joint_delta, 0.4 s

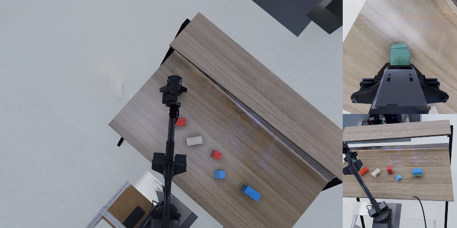R joints 35 52 -44 0 84 -3, 382 274 52, -1 -1 -100, 62 -79 0, 30. Camera 219 148 1184, 8 7 -99, 63 -78 0

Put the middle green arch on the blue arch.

R449324692498456385470
